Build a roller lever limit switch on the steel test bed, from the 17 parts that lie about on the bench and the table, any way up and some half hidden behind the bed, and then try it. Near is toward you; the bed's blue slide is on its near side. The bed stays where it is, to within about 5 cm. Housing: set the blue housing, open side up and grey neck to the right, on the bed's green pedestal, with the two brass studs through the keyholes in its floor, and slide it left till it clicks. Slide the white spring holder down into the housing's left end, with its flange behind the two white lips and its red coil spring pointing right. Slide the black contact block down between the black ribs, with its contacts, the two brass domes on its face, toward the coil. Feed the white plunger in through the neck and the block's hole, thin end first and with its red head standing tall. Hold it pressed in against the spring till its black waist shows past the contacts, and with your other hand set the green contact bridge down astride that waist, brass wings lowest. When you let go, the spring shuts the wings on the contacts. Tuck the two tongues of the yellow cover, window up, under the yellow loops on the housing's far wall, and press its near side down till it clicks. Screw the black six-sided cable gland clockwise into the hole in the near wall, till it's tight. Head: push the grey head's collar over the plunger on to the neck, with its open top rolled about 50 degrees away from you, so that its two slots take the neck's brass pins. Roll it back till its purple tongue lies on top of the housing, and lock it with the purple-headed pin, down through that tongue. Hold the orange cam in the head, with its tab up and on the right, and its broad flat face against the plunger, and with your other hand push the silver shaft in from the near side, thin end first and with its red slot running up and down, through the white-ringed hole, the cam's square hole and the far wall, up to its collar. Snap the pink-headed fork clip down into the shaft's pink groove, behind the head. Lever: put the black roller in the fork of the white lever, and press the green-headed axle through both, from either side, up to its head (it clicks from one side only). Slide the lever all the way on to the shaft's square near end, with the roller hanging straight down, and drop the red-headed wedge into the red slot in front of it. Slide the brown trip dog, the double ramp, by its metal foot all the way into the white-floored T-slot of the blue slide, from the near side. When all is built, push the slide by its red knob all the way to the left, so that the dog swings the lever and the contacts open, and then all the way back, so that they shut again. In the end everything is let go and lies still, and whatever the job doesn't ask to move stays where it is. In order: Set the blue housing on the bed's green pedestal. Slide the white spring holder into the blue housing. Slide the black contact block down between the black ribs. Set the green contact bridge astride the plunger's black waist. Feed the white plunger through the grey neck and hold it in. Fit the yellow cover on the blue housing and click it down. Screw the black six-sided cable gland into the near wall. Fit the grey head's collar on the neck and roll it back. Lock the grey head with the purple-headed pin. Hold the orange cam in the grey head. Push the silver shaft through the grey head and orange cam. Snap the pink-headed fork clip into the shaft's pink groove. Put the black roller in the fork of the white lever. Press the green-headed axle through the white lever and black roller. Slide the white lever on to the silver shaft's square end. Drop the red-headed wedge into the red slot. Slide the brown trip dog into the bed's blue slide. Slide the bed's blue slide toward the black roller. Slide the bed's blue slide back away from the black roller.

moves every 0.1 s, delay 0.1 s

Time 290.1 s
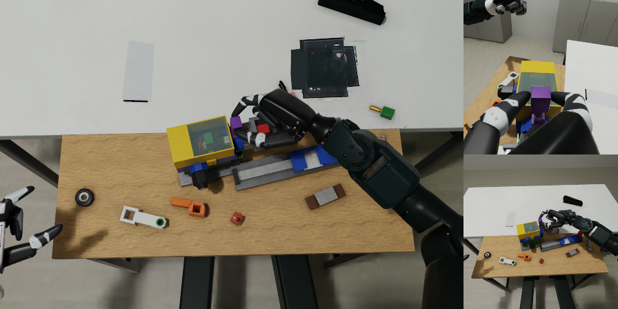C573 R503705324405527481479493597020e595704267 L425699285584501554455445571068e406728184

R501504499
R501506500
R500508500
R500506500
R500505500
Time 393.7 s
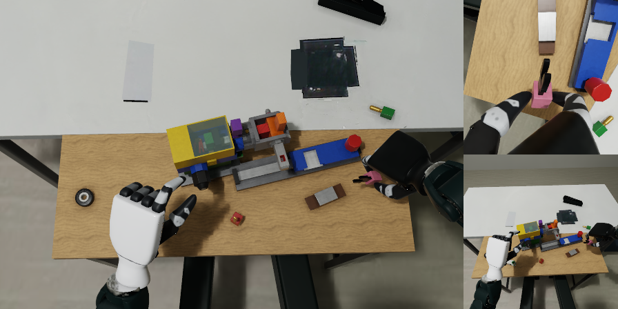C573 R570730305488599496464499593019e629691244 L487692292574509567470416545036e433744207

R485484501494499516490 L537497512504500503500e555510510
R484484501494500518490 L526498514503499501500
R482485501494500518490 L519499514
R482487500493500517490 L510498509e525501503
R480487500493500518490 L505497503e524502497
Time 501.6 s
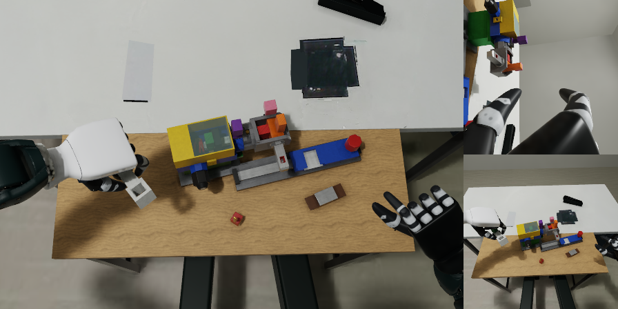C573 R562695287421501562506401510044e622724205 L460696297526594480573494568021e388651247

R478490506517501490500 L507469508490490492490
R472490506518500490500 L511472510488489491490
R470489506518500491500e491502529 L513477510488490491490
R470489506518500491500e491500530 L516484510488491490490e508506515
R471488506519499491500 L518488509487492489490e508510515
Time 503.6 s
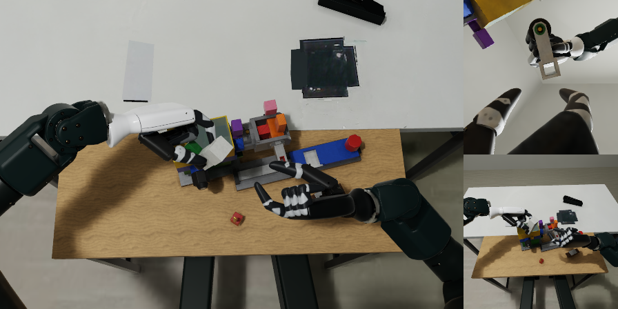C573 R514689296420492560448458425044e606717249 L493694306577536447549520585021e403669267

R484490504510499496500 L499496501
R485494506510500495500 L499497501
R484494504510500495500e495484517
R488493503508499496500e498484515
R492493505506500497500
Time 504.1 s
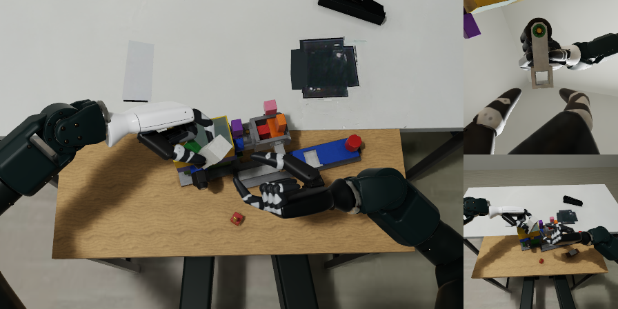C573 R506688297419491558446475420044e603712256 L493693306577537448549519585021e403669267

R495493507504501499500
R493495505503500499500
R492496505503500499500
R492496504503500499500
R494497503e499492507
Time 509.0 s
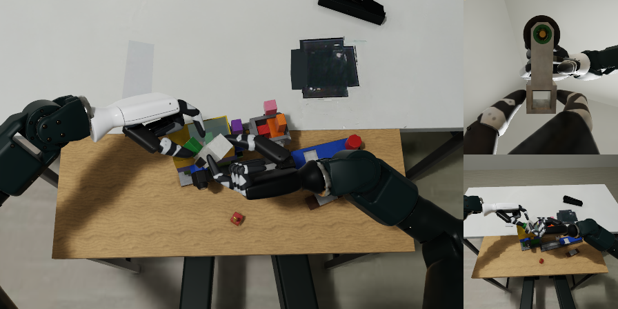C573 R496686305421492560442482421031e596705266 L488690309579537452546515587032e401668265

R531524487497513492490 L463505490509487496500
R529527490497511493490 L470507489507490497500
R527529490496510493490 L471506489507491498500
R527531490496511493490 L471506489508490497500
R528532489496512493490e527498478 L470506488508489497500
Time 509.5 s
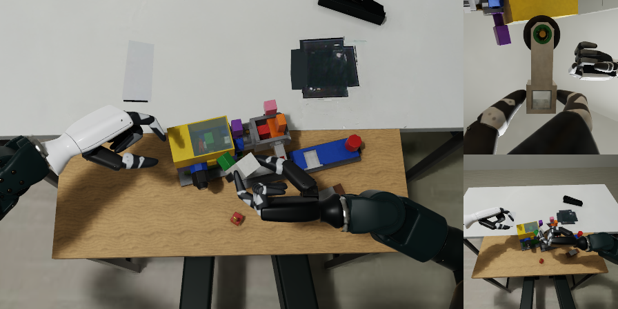C573 R507693300435503576425486436031e608706257 L473690307590536474529496596032e387669247

R528534489495511494490e526496479 L469508487507489497500
R529532492496511493490 L470508485507490497500e485502461
R529531494497512493490 L470508485507490497500e487502462
R518523494497507495490 L480507490503493498500
R516525495497507496490e511496490 L479509490503493499500
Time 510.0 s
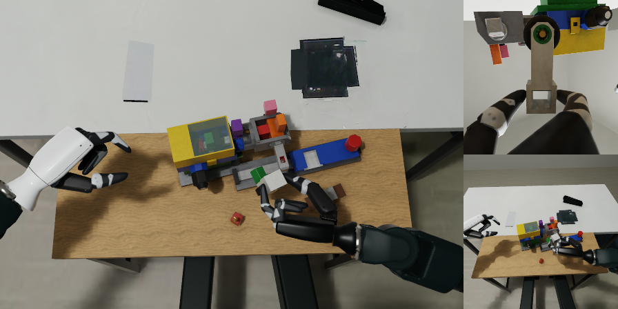C573 R519706297452513587412492453031e618706247 L460691302595532496511479597032e379669230

R519530497497510495490e511496490 L476506488507491497500
R522529498497510494490 L472507486507490497500
R517527502497510494490 L468511483507488497500
R513530506496510494490 L466511482508487496500
R507523504497507496490e499498504 L474511484505490497500e497498475
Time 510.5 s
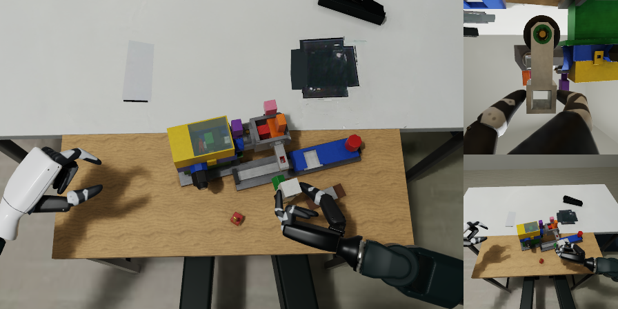C573 R528718297467520592406497467031e622706242 L449692297596525514495467594032e376667219

R500513507498503498490e497493511 L474512484505490497500e498501477
R497503513500501499490 L472509484508489496500
R498496515 L476511486504491497500
R497500505 L480511488503491498500
R497500500e499491509 L482507489505492498500
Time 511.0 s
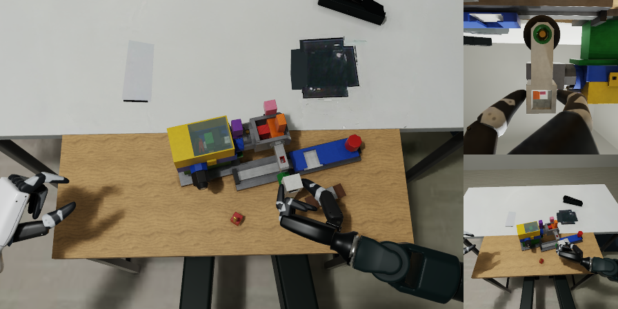C573 R530725301475524594403500474031e621705245 L435696290593515534476455586032e375667208

R498501499e500489510 L484507489505493498500
R500498502 L487506491504494498500e500511486
R501495504 L491505495502495498500e500513486
L492505495502495498500
L492505495503494498500
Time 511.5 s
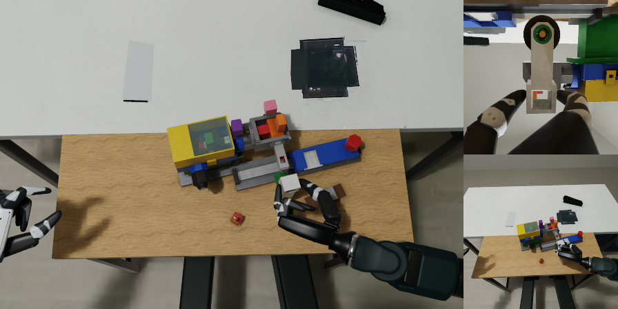C573 R529725301474524593404499473031e621703247 L430697287590509544466450580032e374669204

Re500492506 L492503496505494498500
Re500491507 L493503496505494498500e503521483
R500497502 L493503496504494498500e504524480
R500497502 L493504495503495498500
L496504497
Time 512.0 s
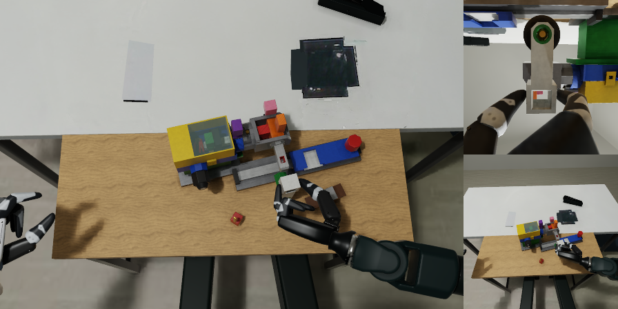C573 R529725301474524593404500473031e621701248 L426697286585502552457445572032e375677198

L498501499
hold
hold
hold
hold
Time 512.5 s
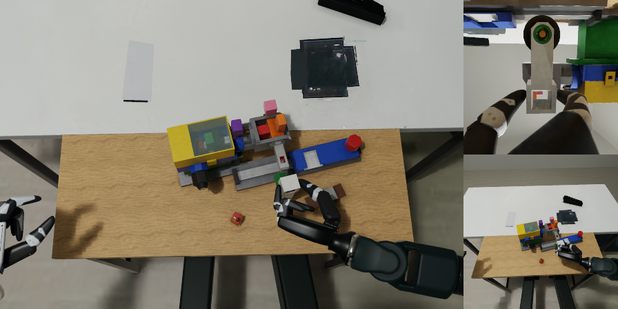C573 R529725300474524593404499473031e621701249 L426699285585501553456446571032e376679197

hold
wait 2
R499500503500501499490
R498499505501502499490
R497499507
R495499507501501499490
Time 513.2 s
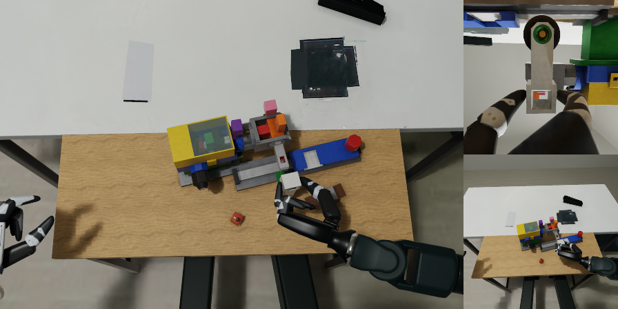C573 R529726302476524594403500475031e621701249 L425699285584501554455445571032e376679197

R496499505
R496499504
R497499504e498493507
R498499504e498492507
R498496505
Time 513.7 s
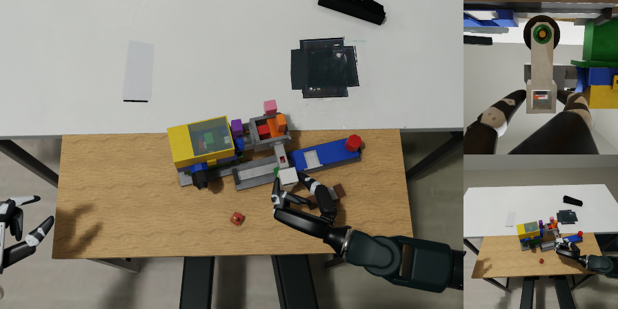C573 R528726304477524594403501476031e619700251 L425699285584501554455445571032e376679197

R498496505
R499499504
R499499504
R499498504
R498497503
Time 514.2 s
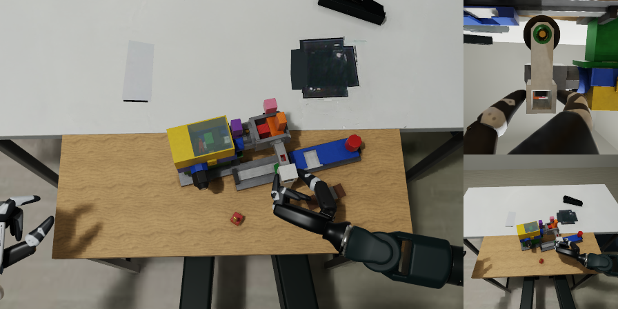C573 R528726306478524594403502477031e618699253 L425699285584501554455445571032e376679197

R498497503
R498497504
R497497506
R497496508
R497496507
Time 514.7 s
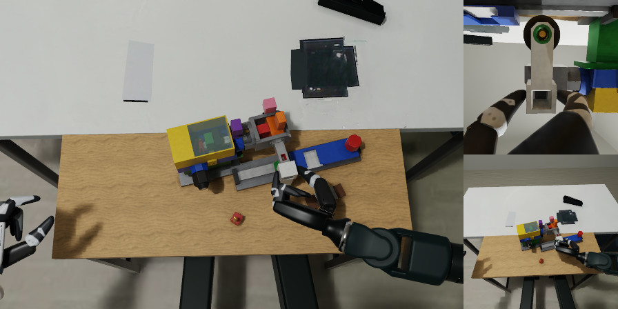C573 R528726307478525594403502477031e618699253 L425699285584501554455445571032e376679197

R496497507
R496497507
R497497507
R497496508
R497496510
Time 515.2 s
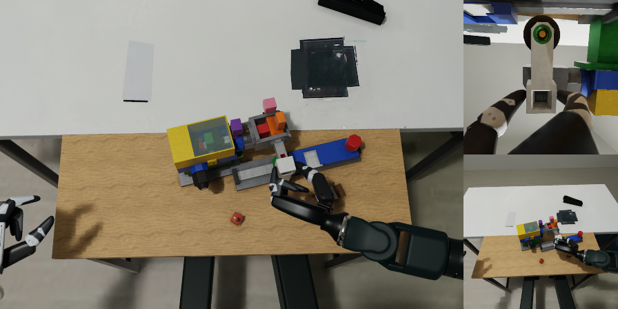C573 R527726310477525594403502476031e617698255 L425699285584501554455445571032e376679197

R500500500500500500490
R500500500
hold
hold
hold
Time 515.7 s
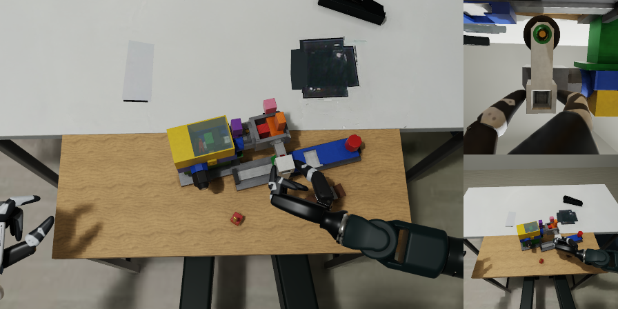C573 R527726310477525594403502475031e617698255 L425699285584501554455445571032e376679197

R500499500
R500498499
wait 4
R500498501
R501498502
R500498504
R499498506
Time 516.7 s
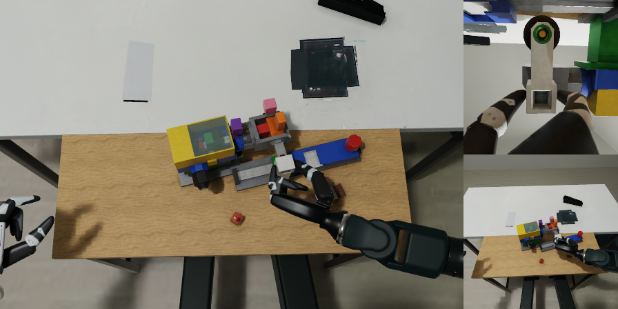C573 R527726310477525594403502476031e617698255 L425699285584501554455445571032e376679197

R499498508
R499498509
R499497510
R500500500500500500490
R500500500
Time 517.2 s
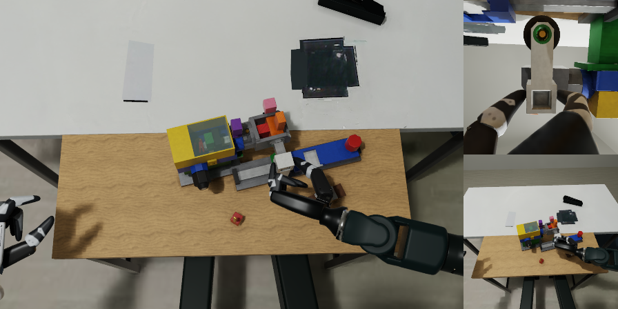C573 R527726312476526594403502475031e616698256 L425699285584501554455445571032e376679197

hold
hold
hold
R500500500
R500499499
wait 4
R500498501
R501498502
R500498504
R499498506
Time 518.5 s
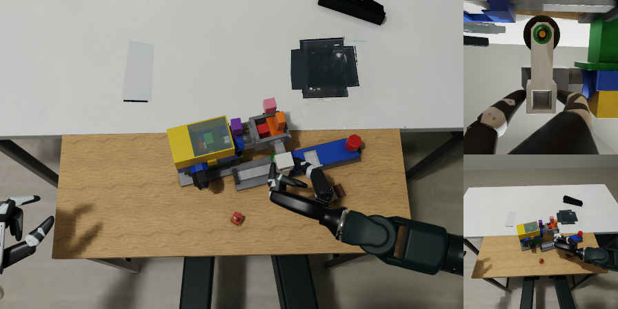C573 R527726311476526594403502475031e616698256 L425699285584501554455445571032e376679197

R498498508
R498498509
R499497510
R500500500
R500500500500500500490
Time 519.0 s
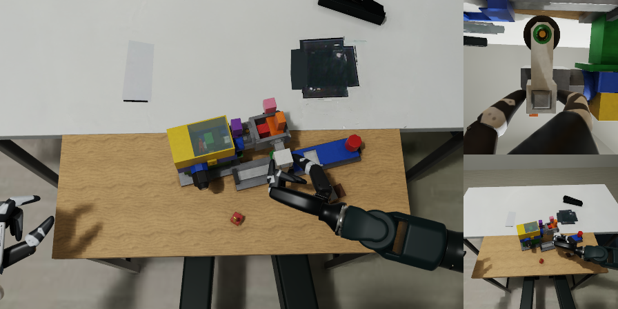C573 R526726313476527593403502474031e616697257 L425699285584501554455445571032e376679197

hold
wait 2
R499499499
R499499498
R499499498
R499499498
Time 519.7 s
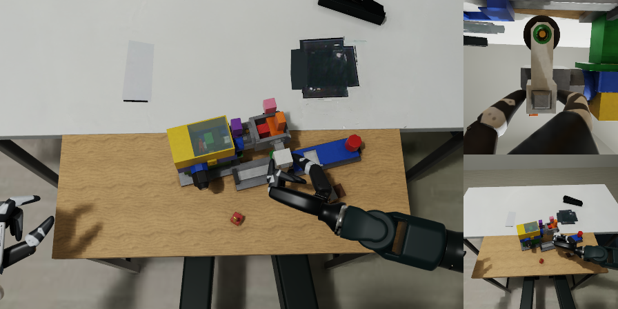C573 R526726313476526593403502475031e615697257 L425699285584501554455445571032e376679197

hold
hold
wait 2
R501499501
R501498502
R500498504
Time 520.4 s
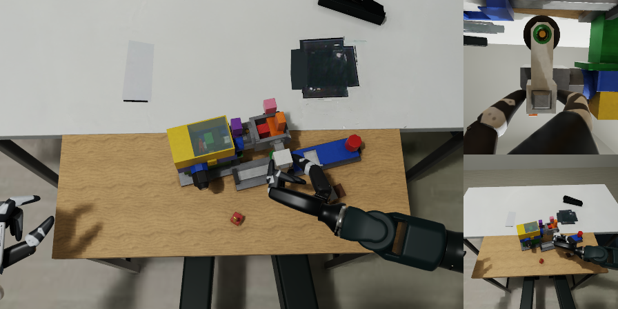C573 R526726313476527593403502475031e615697257 L425699285584501554455445571032e376679197

R499499506
R498499507
R499498508
R498498507
R498498508
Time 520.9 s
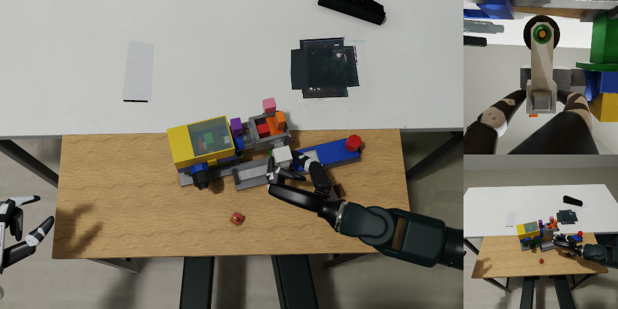C573 R526726315476527593403502474031e615697257 L425699285584501554455445571032e376679197

R498498508
R498498508
R498498508
R498498508
R499498506
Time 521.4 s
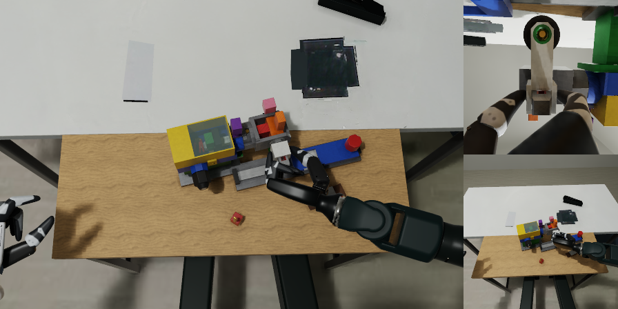C573 R525726317476527593403502474031e614697259 L425699285584501554455445571032e376679197

R499498504
R500500500
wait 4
R499500500500500500490
R499500500500500500530
R499500500500500500530
R499500500500499500520
R500502499499499499505
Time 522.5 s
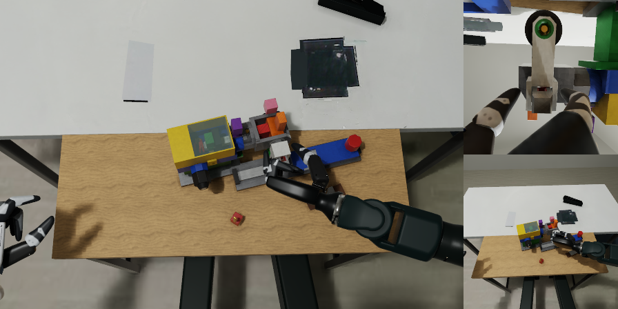C573 R525725318476526593403501475047e613697259 L425699285584501554455445571033e376679197

R500502499
R500502499
R501502499
R500502499
hold
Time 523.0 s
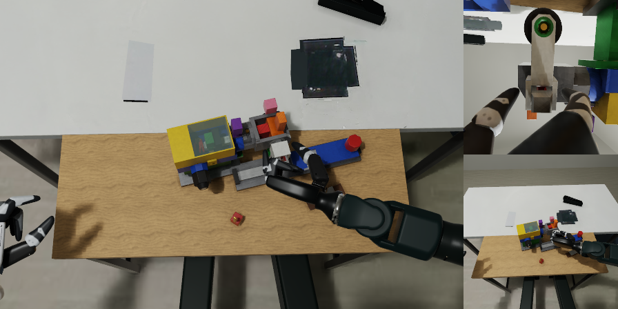C573 R525725318476526593403501474048e614696259 L425699285584501554455445571033e376679197

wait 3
R503490492
R505480485
R506476477501494500487
R507479473502489500487
R506497472502485500500
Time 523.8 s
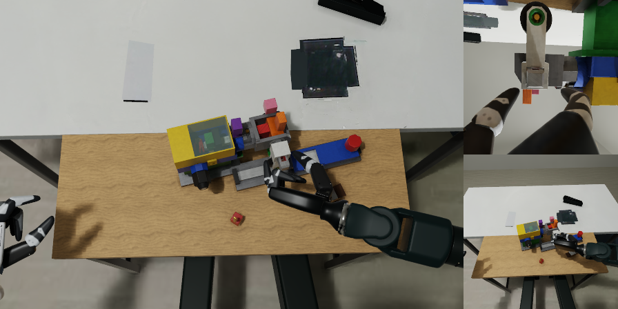C573 R525720310470528591405501468045e617693258 L425699285584501554455445571033e376679197

R504512473502484500500
R504515483500490499500
R502521483499491499500
R497523480501487500500
R497523481500489500500
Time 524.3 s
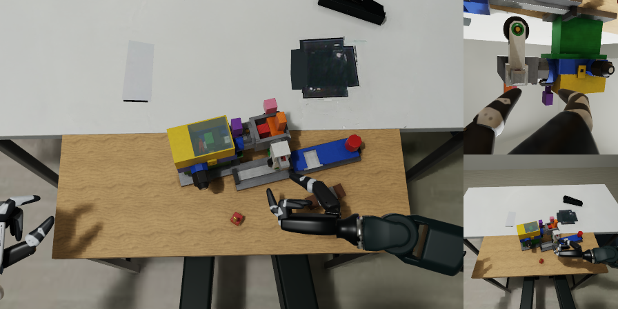C573 R524723298448525581416502445042e622692253 L425699285584501554455445571033e376679197

R497527482499489500500
R492527480500486501500
R493527483500488500500
R490527484500488500500
R487527484501487500500
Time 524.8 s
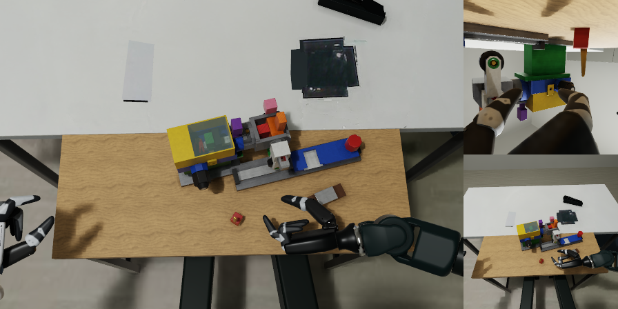C573 R522736289431526568430503429042e620697252 L425699285584501554455445571033e376679197

R487526485500488500500
R485521490500489501500
R485517494500490501500
R486514496501492501500e483519501
R487510497501494501500e486518498
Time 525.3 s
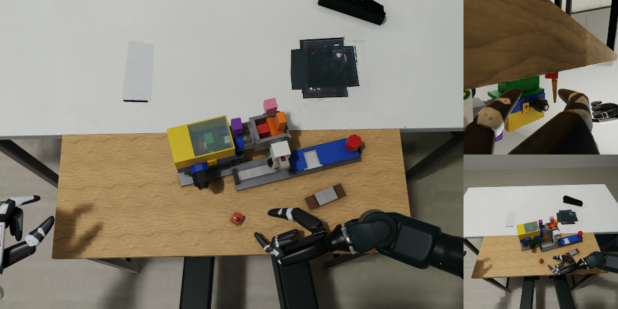C573 R517747284420526554445504416042e614703254 L425699285584501554455445571033e376679197

R490508497499496501500
R492508496499497500500
R491503500500498501500
R491502502
R491502502501498501500e491510499
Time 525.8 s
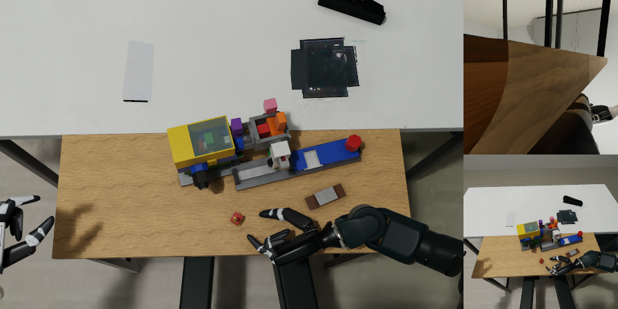C573 R514750284417526549450504414042e609708255 L425699285584501554455445571033e376679197

R491502502e491510499
R493502501
R496503498
R498502498
R500502499
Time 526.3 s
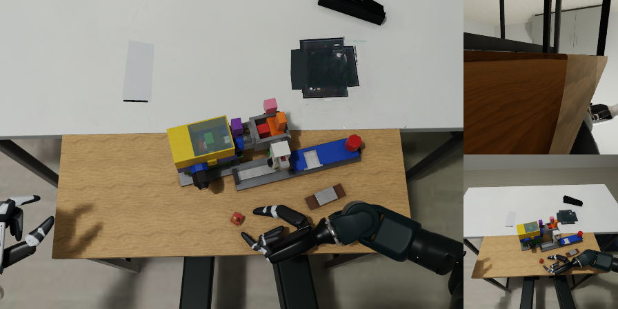C573 R511750285416525548451503413042e606710255 L425699285584501554455445571033e376679197

hold
hold
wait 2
R494501502500499500500
R489502504
R487501505500498500500
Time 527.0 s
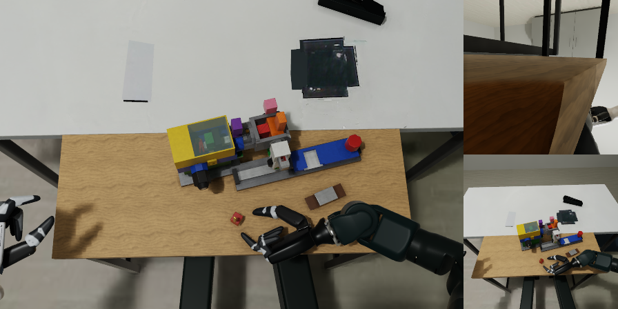C573 R511751285416525548451504413042e606711255 L425699285584501554455445571033e376679197

R488499504
R490499505
R490499504
R493499503
R494499503
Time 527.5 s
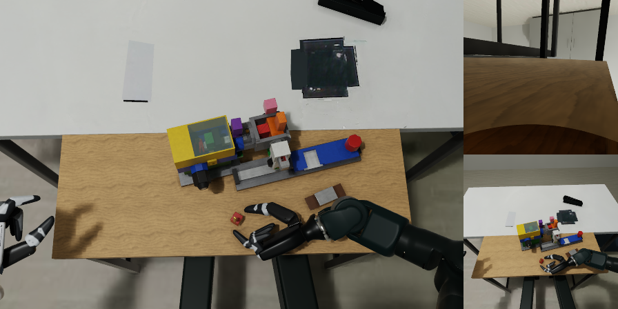C573 R506752287415526547453504412042e601712257 L425699285584501554455445571033e376679197

R494499503
R494499503
R495500502
R496500501499500501461
R498500501499500500461
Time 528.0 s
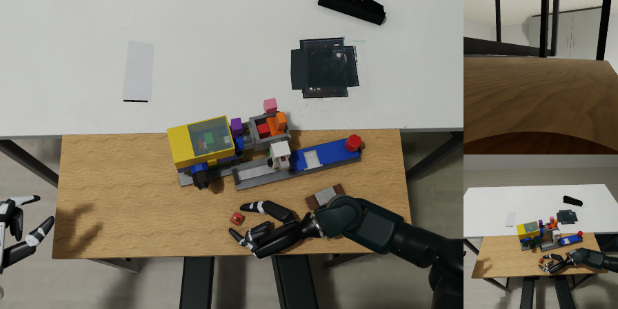C573 R504752288415525546453504412030e599712258 L425699285584501554455445571033e376679197

R499499501500500500487
R499499500500500500487
R499498500500501501487
hold
hold
hold
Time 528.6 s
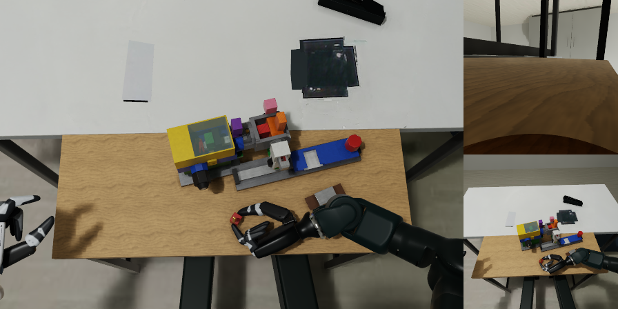C573 R504752288415525546453503412018e599712258 L425699285584501554455445571033e376679197

hold
R500487501
R500475501
R501472502498504504490
R503475505496509508490
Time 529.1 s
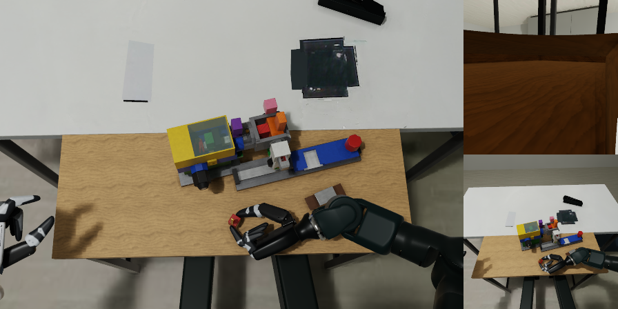C573 R503749286415526546453502412018e600711259 L425699285584501554455445571033e376679197

R505485502492512510490
R506492499490513511490
R506495499489513511490
R505494499489513511490
R505493500489513512490e503525471
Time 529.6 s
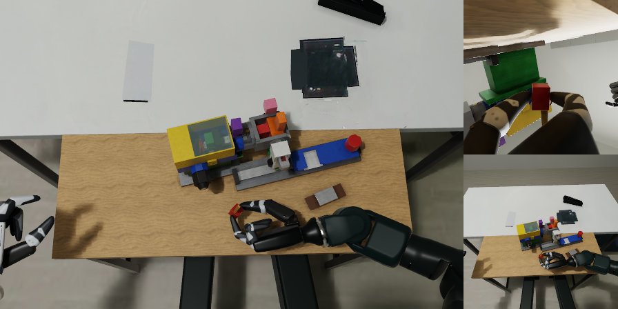C573 R503739289422518560438484423018e604714254 L425699285584501554455445571033e376679197

R505492499488512512490e501527469
R504497496486512512490
R502498494486511512490
R503494498487512512490
R503493500487512511490
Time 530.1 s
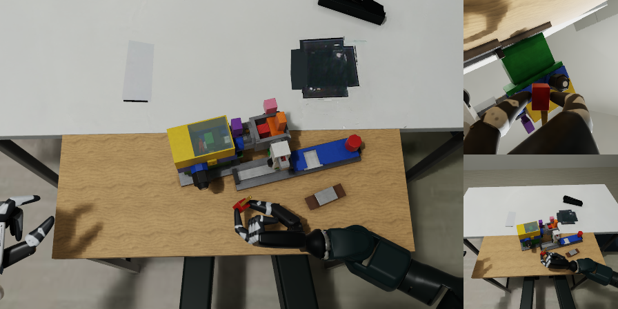C573 R506734291433515573429459443018e605723242 L425699285584501554455445571033e376679197

R503492500487511512490
R503492500487510512490e491519475
R503492500486510512490e490519475
R502493498485510512490
R501493498485509511490
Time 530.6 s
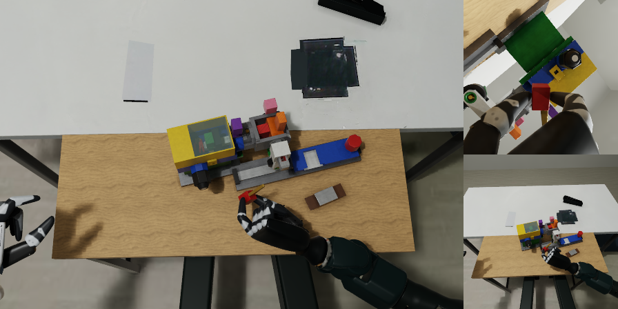C573 R509728294447520582431433472018e602730233 L425699285584501554455445571033e376679197

R503490501486510512490
R503490501486509512490
R502490501485508512490
R502490502485508512490
R502489502486507512490e485511489
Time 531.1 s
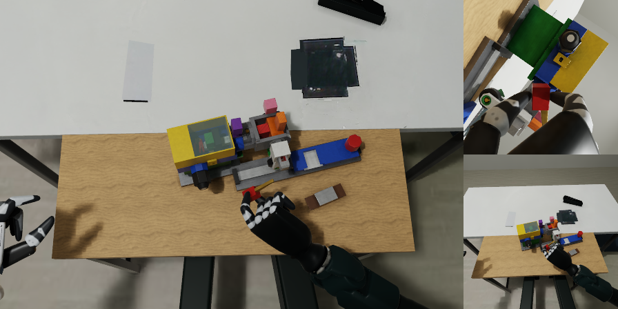C573 R511724296455531584441419498018e599735227 L425699285584501554455445571033e376679197

R502489501485507512490
R502489502485507512490
R501488501485505512490
R502488503485505512490
R502487503485505512490
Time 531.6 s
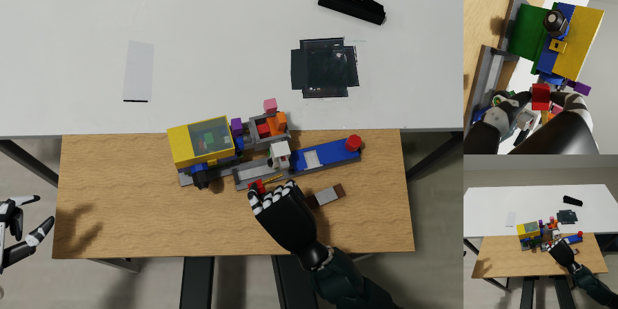C573 R513719298458546578462413530018e592739224 L425699285584501554455445571033e376679197

R502487503485504513490
R502485504486504513490
R503486505486504513490
R502485505486502513490
R502485505486502513490
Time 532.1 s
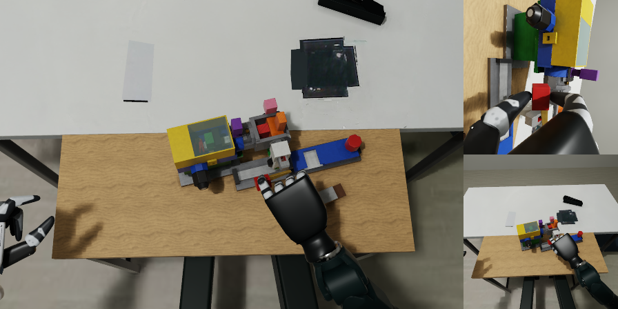C573 R516716300453558567482420557018e586740226 L425699285584501554455445571033e376679197

R503484506486502513490e481501508
R502484506486501513490e479502508
R501486504486499514490
R500487504486499514490
R504486506487500513490
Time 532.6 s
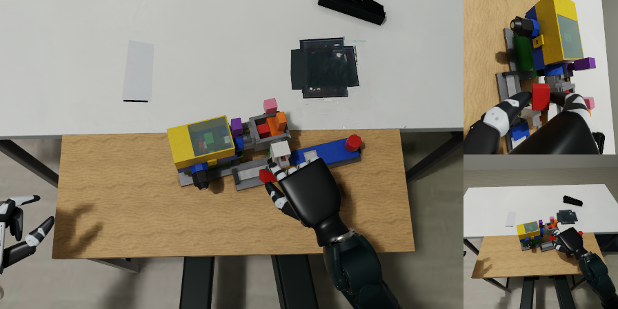C573 R518711303441562551500436577018e579740230 L425699285584501554455445571033e376679197

R503486506487498514490e480499510
R503486507487497514490e478499509
R500488506487497515490
R498489505487496515490
R503489507488496514490
